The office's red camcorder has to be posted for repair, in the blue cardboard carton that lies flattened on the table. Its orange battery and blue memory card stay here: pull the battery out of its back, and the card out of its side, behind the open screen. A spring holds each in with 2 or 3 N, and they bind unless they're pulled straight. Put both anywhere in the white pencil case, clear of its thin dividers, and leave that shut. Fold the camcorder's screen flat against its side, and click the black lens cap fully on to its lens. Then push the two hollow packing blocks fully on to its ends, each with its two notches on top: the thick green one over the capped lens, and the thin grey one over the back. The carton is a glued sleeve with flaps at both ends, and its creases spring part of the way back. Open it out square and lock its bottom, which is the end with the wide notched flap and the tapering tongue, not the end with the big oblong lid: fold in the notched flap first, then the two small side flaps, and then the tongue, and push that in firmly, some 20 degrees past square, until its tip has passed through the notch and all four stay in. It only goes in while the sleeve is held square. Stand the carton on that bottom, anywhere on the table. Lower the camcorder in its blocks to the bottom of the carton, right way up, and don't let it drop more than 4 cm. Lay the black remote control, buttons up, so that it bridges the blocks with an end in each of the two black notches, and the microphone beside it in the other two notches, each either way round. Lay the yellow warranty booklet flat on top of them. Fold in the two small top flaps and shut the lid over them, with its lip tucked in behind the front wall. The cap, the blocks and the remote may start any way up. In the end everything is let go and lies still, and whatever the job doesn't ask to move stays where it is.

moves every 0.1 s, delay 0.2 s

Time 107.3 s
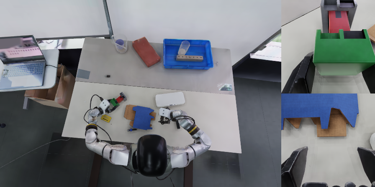C571 R532765296444582510520502598066e583720253 L459766321570545556563498423051e437723257

L499506501499500502490
L501505501498500503490
L502505500496500503490
L503505501496500503490
L501505500497500503519
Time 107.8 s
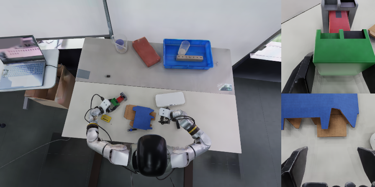C571 R532765296444582510520502598066e583720253 L459768322569547555563499422051e438724258

L499505498497500502519
L498505497498500502517
L497505497
L497504497
L497504496
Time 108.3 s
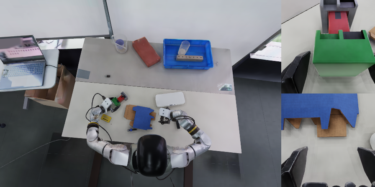C571 R532765296444582510520502598066e583720253 L461768323569548555563499422069e438723259

L497504497
L499503498
L499503498
L499502498
hold
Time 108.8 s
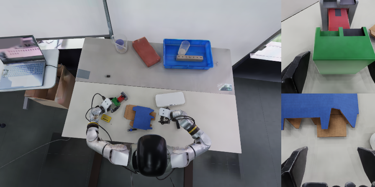C571 R532765296444582510520502598066e583720253 L460769322568550554563499422069e438723258

hold
hold
L491493491
L481485482
L475477478
L487481488502501498500
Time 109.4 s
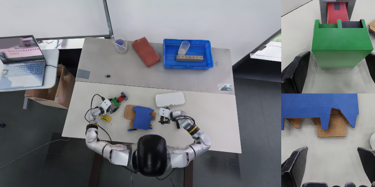C571 R532765296444582510520502598066e583720253 L456768318566553553564498423069e436721256

L500483484502501498487
L509486475501501498487
L512483466502502498492
L523485469503503497486
L526486472504503498486
